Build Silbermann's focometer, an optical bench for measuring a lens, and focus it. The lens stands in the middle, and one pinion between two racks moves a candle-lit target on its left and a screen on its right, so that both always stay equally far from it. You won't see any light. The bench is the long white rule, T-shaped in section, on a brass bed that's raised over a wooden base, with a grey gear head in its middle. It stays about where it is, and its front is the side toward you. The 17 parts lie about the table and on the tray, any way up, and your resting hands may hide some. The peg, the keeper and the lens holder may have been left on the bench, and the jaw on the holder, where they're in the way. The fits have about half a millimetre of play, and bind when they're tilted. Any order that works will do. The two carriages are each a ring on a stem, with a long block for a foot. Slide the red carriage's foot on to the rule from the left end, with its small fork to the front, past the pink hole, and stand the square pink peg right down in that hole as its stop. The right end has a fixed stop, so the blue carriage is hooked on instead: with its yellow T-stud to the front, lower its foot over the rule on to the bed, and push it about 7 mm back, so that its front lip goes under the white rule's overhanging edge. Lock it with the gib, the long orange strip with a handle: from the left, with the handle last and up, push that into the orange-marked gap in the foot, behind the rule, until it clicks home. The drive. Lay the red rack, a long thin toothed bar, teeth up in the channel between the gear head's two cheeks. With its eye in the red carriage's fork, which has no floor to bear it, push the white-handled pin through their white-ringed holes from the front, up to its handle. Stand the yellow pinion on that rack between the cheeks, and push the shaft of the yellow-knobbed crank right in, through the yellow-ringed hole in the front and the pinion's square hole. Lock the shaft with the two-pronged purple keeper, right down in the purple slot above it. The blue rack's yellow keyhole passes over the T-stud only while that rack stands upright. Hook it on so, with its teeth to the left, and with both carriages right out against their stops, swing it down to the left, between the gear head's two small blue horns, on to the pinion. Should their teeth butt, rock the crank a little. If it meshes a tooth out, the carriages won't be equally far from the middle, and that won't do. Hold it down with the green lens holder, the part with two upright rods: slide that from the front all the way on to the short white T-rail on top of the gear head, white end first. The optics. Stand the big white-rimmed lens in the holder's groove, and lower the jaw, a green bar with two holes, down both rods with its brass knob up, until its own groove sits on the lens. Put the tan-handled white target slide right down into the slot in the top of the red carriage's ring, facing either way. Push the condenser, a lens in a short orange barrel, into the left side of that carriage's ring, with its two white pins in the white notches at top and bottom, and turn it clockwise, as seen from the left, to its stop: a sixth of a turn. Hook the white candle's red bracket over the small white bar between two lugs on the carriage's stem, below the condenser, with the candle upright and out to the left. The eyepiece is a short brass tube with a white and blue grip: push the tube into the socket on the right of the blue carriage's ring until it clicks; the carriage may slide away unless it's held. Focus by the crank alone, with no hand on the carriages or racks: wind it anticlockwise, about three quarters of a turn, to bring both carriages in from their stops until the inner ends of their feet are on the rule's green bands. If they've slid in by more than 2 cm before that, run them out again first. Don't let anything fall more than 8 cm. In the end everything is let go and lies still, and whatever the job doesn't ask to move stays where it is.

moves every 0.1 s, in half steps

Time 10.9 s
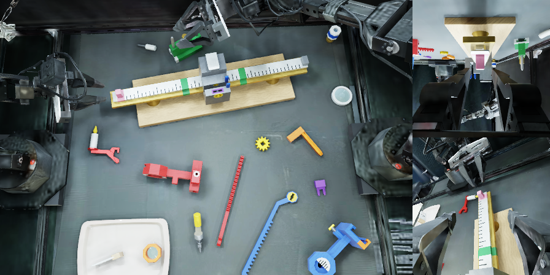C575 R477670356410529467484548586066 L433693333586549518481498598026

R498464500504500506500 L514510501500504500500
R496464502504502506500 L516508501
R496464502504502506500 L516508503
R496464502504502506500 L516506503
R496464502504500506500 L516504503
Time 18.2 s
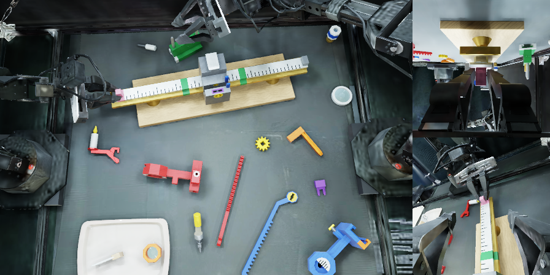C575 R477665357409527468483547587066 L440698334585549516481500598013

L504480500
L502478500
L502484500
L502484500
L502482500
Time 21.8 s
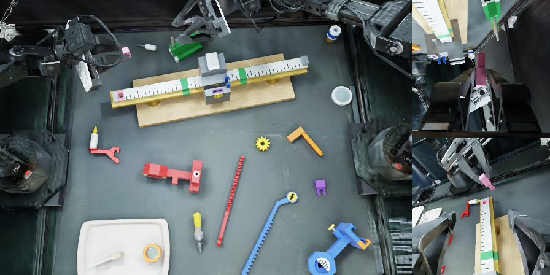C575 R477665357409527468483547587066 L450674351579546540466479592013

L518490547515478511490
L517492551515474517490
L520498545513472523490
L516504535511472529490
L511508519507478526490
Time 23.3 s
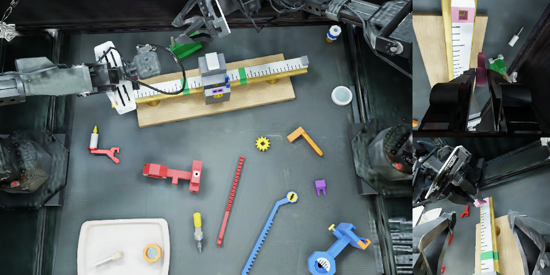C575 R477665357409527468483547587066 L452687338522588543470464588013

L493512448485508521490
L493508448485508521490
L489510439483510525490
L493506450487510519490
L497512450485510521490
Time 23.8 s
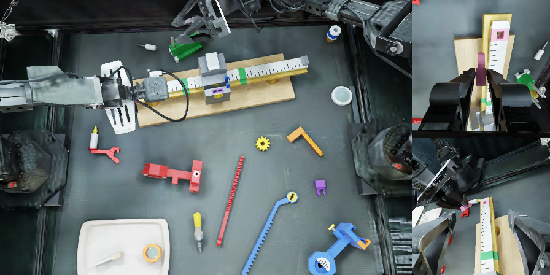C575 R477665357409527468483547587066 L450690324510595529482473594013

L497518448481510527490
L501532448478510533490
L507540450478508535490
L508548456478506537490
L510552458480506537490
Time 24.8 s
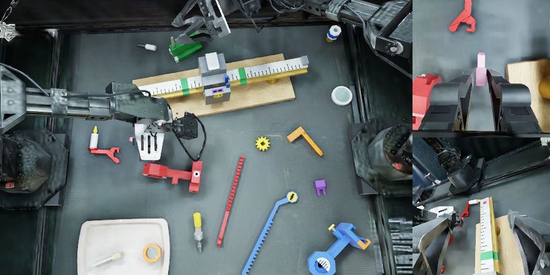C575 R477665357409527468483547587066 L452708307467594501495497600013

L501530486493504512490
L498524492496504508490
L496520496498502506490
L496516500
L498514500
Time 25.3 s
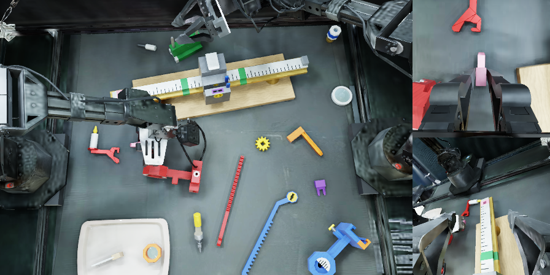C575 R477665357409527468483547587066 L452714305461592498496500600013

L498510500500502502490
L496510502
L498510502
L502506502
L504498504500502498490
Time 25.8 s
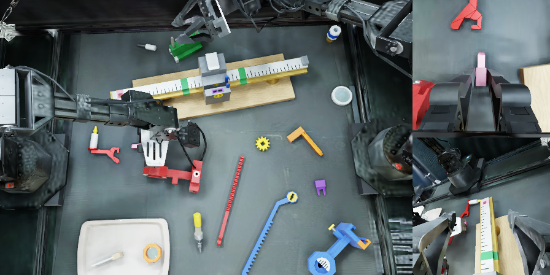C575 R477665357409527468483547587066 L452716304460592498496501600013

L504496504
L502496504
L502496504
L500494504
L500494504
L500494504
L502494504
L500494504
L502496504
L502496504
L500496504
L502494504
L502494504
L500496504
L500496504
L500496504
L500496504
L500496504
L500496504
L500496504
L500496502
L500496502
L500496500
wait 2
L500498502
L498500504502498498490
L498506506
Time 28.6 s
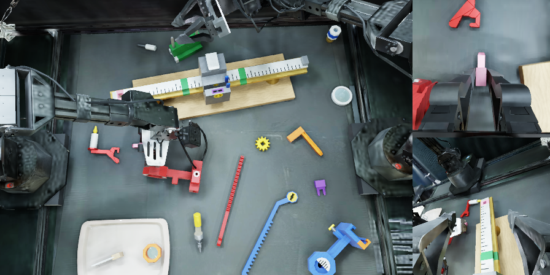C575 R477665357409527468483547587066 L453717305461592499498500600013

L496510504500498500490
L490512501
L488516501
L488520503
L488518503
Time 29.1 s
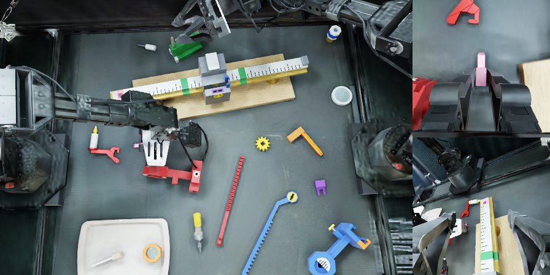C575 R477665357409527468483547587066 L453717305463593499498500600013

L500500500500500500490
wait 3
L498502500500500500518
L498502500500500500518
L498502500500500500513
hold
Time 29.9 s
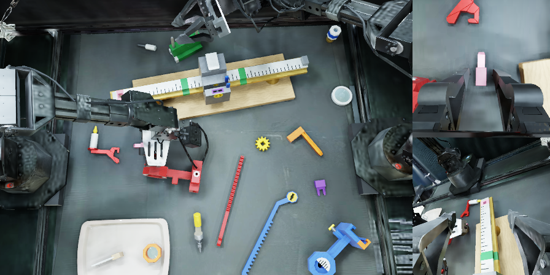C575 R477665357409527468483547587066 L453718305463593499498500600029

hold
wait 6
L510480501
L520460501500500496500
L530446502502496494500
L532442500504492494500
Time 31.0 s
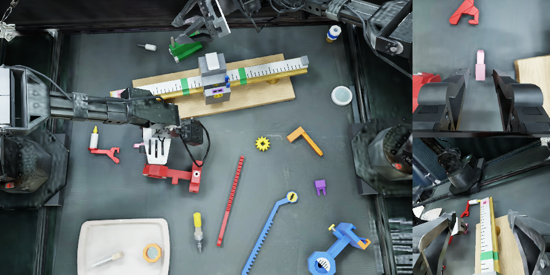C575 R477665357409527468483547587066 L455712306463593499497499600029

L530452496508482494500
L530460492510474491500
L527470489512466491500
L527476487515462489500
L527480485515460489500
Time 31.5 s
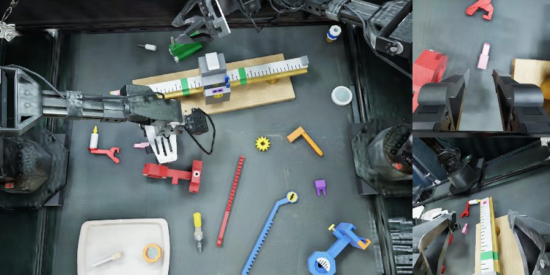C575 R477665357409527468483547587066 L458707304466594499472491596029

L527480485515460487500
L529480485515460487505
L529480485515460487505
L529480485513460487505
L529478485513460487500
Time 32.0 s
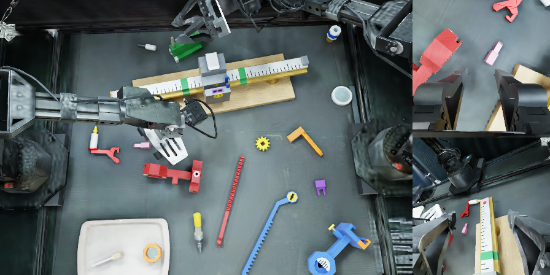C575 R477665357409527468483547587066 L462705301472596500442483580035

L529478487511458487500
L529478485511458487500
L529478487511458487500
L529476485511460487500
L529478485511460487500
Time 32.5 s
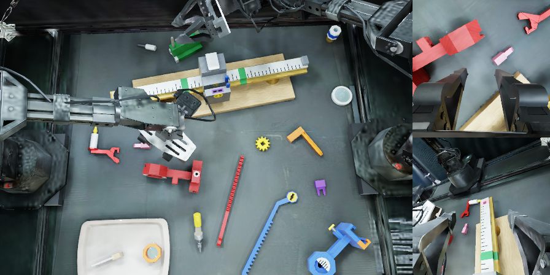C575 R477665357409527468483547587066 L466702299478598500418482554035

L529476485509458486500
L529476485509458486500
L529476485507458486500
L529476485507458486500
L527476485507460486500
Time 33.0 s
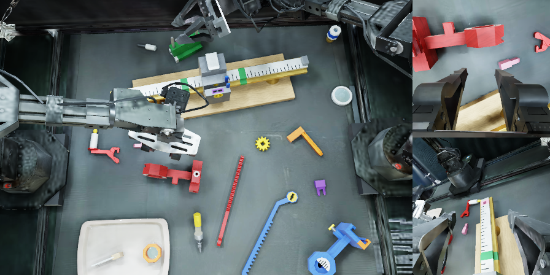C575 R477665357409527468483547587066 L470699296485599499404486522035

L521484485505458488500
L517490485505458488500
L515498485505458488500
L513502485503458490500
L513504483503458490500
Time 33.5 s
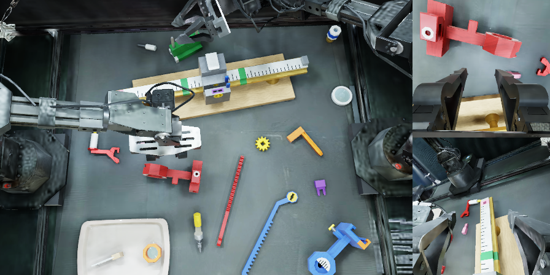C575 R477665357409527468483547587066 L473698294493600499401493487035

L513506485503458490500
L513506485501458490500
L513508485501458490500
L513506487501458490500
L511506485499458490500
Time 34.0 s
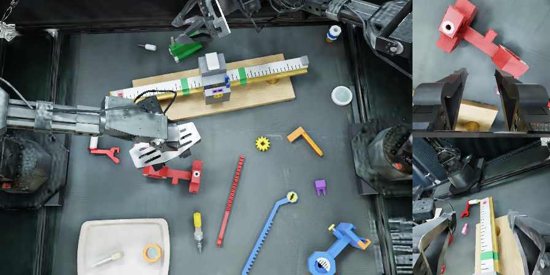C575 R477665357409527468483547587066 L476700292500600498411500454035

L509506484499460490500
L509506484499458490500
L509506486496458492500
L509506484496458492500
L509506486494458492500
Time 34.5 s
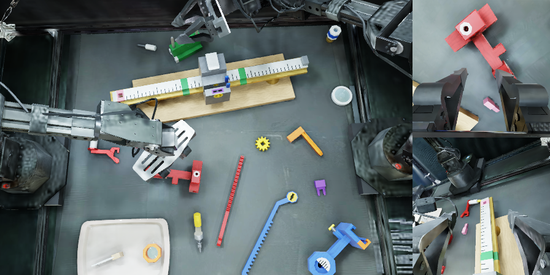C575 R477665357409527468483547587066 L478702290508600498432504426035

L507506484494458492500
L509504484495458490500
L507506484494458492500
L507504484492460492500
L507504484492460492500
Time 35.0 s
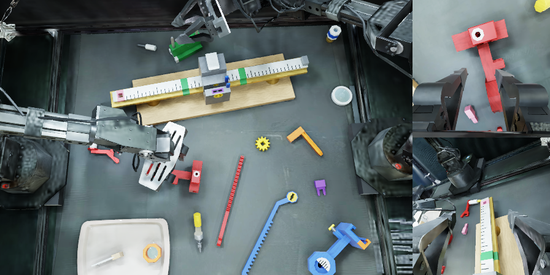C575 R477665357409527468483547587066 L479703288515599497461503408035

L505504486492462494500
L505504488492464494500
L503504490494474496500
L502502492494482496500
L500502492496490498500
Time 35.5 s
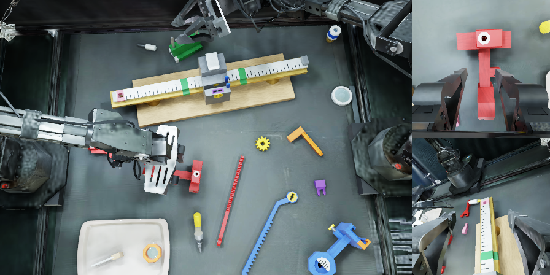C575 R477665357409527468483547587066 L480704287520598496482500402035

L500502492
L500500494
L500500494
L500502494
L500500494
L500500496
L500500494
L500500494
L500500494
L500500496
hold
L500500496
hold
L500500494
L500500494
L500500496
L500500494
L500500494
L500500494
L500500494
L500500496
L500500496
L500500496
L500500496
L500506494
L502512492500502502500
L503516490
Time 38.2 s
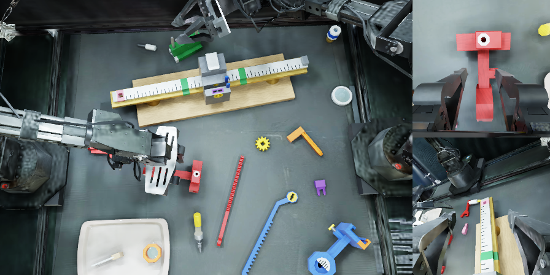C575 R477665357409527468483547587066 L480704286521598496483500401035

L501520490
L504522492
L504524492500502500500
L504522492
L502522494
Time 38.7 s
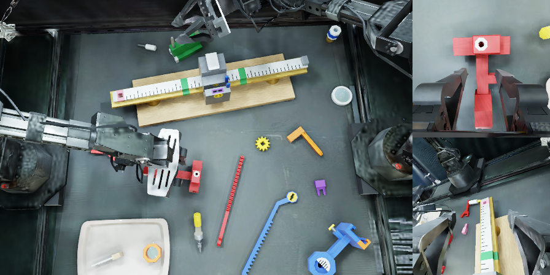C575 R477665357409527468483547587066 L482706286522597496483500402035

L502526494
L500522496
L500522496
L500524496
L500522496
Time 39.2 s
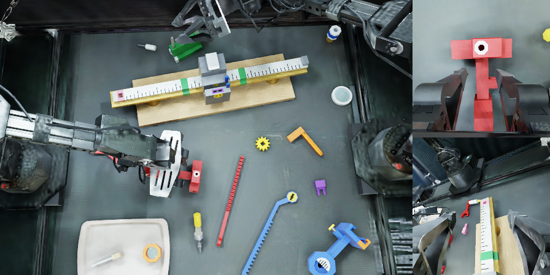C575 R477665357409527468483547587066 L482709286522597496483500402035

L500524496
L500524496
L500522496
L498522496
L498522496
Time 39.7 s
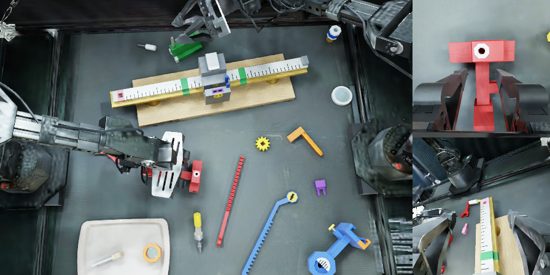C575 R477665357409527468483547587066 L483712286522597496483500401035

L498520496
L498518496
L498514496
L498510496
L498508496
L498508496
L500508496
L500508496
L500508496
L500508496
L500508496
L500508496
L500508496
L500508496
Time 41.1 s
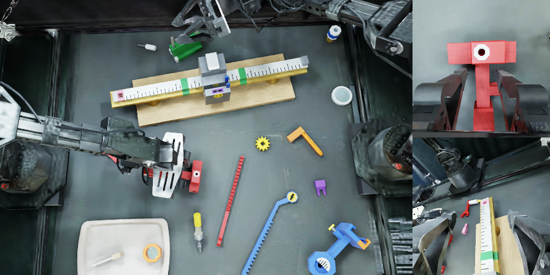C575 R477665357409527468483547587066 L483713285522598496483500402035

L500508496
L500504496
L502502496
L502502496
hold
L502500498500500498464
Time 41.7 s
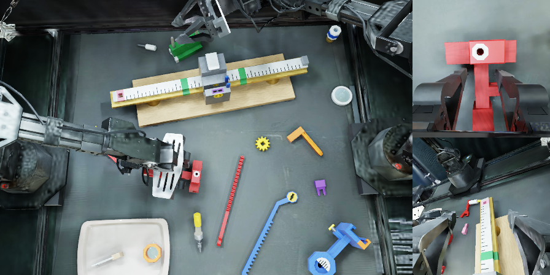C575 R477665357409527468483547587066 L483714285521598496482500402028

L502500498500500498464
L500502500500500500479
L498502498500500500483
L498502498500500500483
L498502500500500500483
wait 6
L502474500
L506448498500502496490
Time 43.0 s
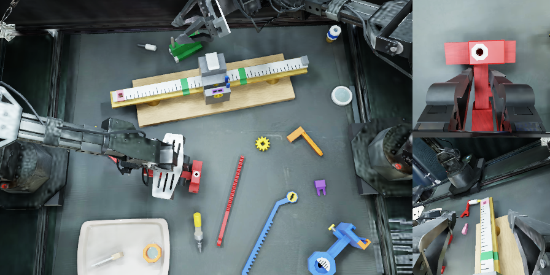C575 R477665357409527468483547587066 L482713285520598496482500402018

L496442502504508500490
L492440506508512502490
L473454517515520511490
L461462526519526517490
L450468534523528521490
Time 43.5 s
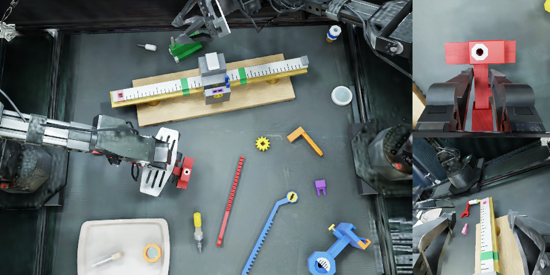C575 R477665357409527468483547587066 L475706288510599503469506405018

L446468539525528523490
L448464541525528523490
L446462545527528525490
L445456549527528527490
L445454551527526527490
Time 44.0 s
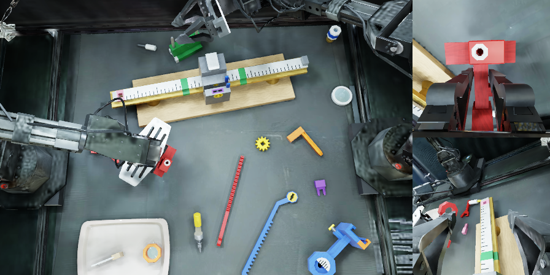C575 R477665357409527468483547587066 L463700297492597521447514416018

L445448553529524527490
L445442553529524527490
L445442553531522530490
L443444553531520530490
L442458545530520532490
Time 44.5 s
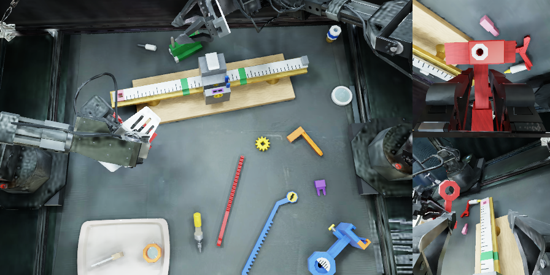C575 R477665357409527468483547587066 L451691307477587543430516430018

L440468541530520532490
L440488531530522532490
L439500525530522534490
L443502523532522532490
L443500525532524532490
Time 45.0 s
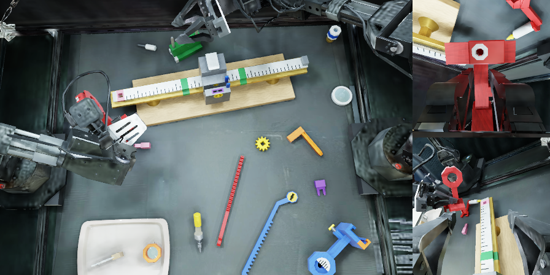C575 R477665357409527468483547587066 L438690312468570564417511446018

L449494525535524530490
L451490528535524530490
L457486528535526528490
L461484528535528528490
L467480528535528526490
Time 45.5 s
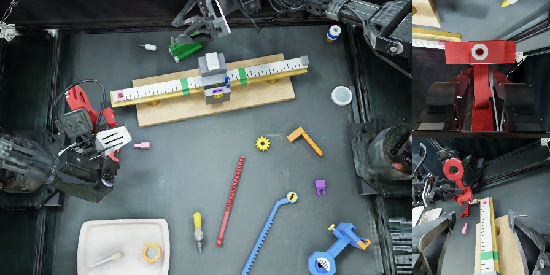C575 R477665357409527468483547587066 L428689317471547583406504465018

L471476529535528524490
L472482543531522522490
L473490555525516517490
L482494545517508511490
L484504541512504507490
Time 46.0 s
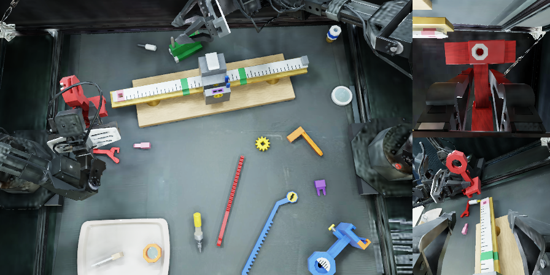C575 R477665357409527468483547587066 L424688324479530593402498479018

L486510539508502506490
L486512537506502506490
L488510531506500504490
L491512524506500504490
L493512518
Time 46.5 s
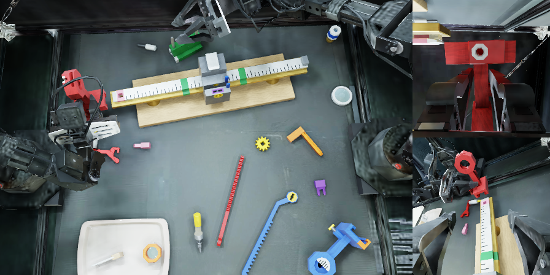C575 R477665357409527468483547587066 L423691330481528594402498481018

L493512514
L491512512
L492508510
L494506508
L492506508
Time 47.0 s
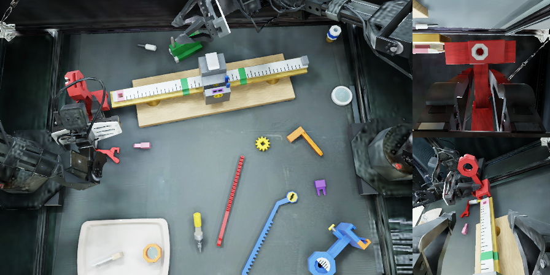C575 R477665357409527468483547587066 L423694330481528594402498481018

L492504508504500502490
L494500508
L492498508
L492496506
L490496507
L492496506
L492496506
L492496506
L492496506
L492496506
L492496506
L492496506
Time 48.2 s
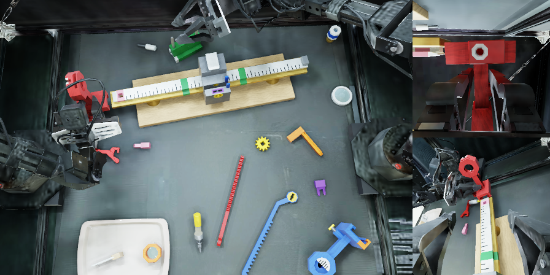C575 R477665357409527468483547587066 L423695330482528594402498481018

L494496506
L496496504
L498498504
L498498502
L498498502
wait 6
L502496502498498500490
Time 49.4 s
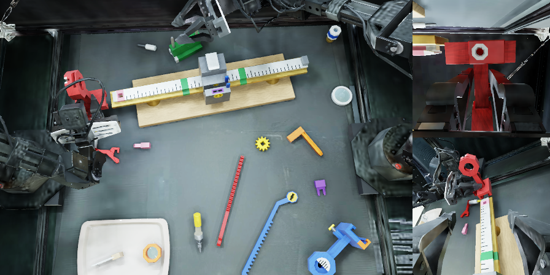C575 R477665357409527468483547587066 L422694331481527594402497481018

L506492504
L512492505
L518492503498500500490
L522496501
L522498501
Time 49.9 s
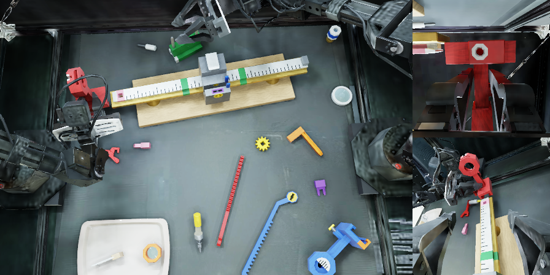C575 R477665357409527468483547587066 L423693332479527594402495480018

L518498501
L518500501
L522500501
L520500501
L520500501
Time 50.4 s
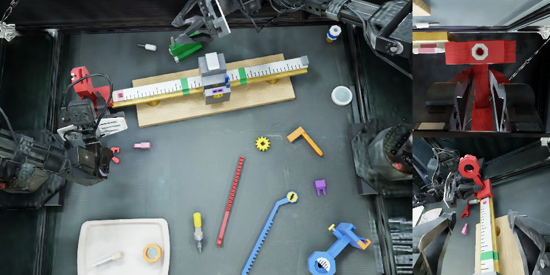C575 R477665357409527468483547587066 L426693333479527594402495480018

L522500501
L520500501
L520500501
L522500501
L522500501
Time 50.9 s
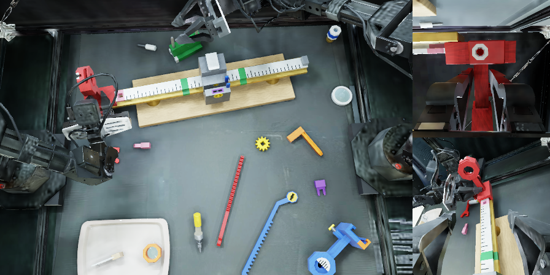C575 R477665357409527468483547587066 L428693333479527594402495480018

L524500503
L526500503
L522500503
L524502503
L526502505
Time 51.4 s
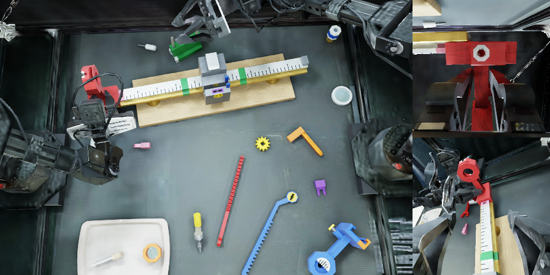C575 R477665357409527468483547587066 L431693333479526594402494479018

L526502505
L500500500500500500490
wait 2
L504502500
L506502500500500496490
L508502500502500494490
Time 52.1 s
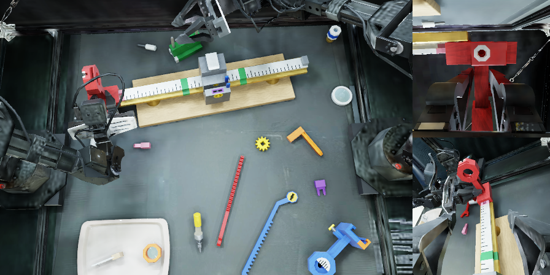C575 R477665357409527468483547587066 L431693333478525594403494478018

L512502501502500492490
L518502503502500492490
L526502503500500494490
L530502504498500494490
L530502506498502494490
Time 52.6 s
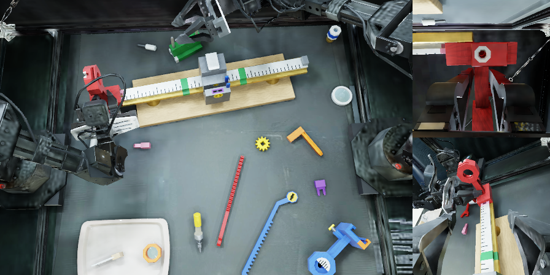C575 R477665357409527468483547587066 L432693334476524594403495477018

L530502506498502494490
L532502506498502494490
L530502504
L530500504
L532500504
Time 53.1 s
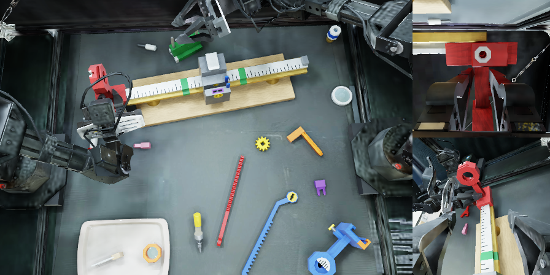C575 R477665357409527468483547587066 L435693334477524594403497477018

L528500503
L530500504
L530500504
L528500503
L530500504
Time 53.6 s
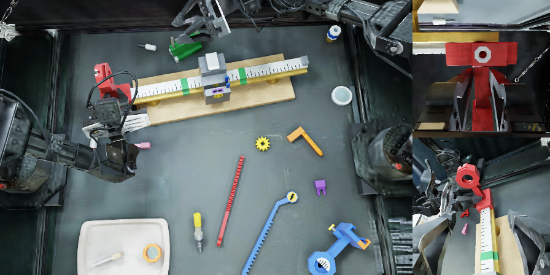C575 R477665357409527468483547587066 L438693335476524594403497477018

L530500504
L528500503
L530500504
L530500504
L528500503
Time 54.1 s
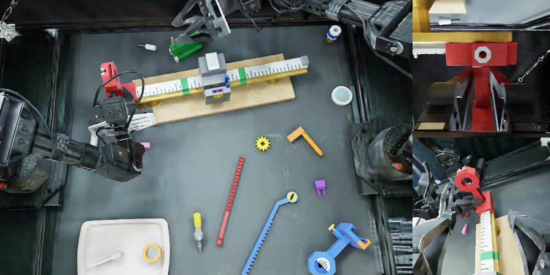C575 R477665357409527468483547587066 L442693336477524594403497477018

L528500503
L530500504
L528500503
L530500504
L530500504
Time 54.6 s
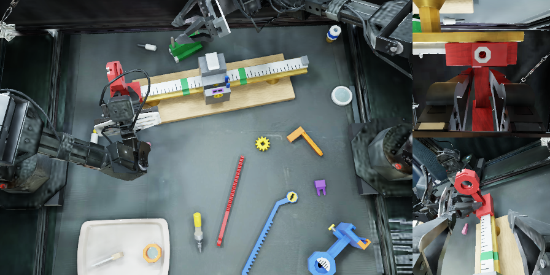C575 R477665357409527468483547587066 L445693336477524594403496477018

L528500503
L530500504
L530500504
L530500504
L528500503
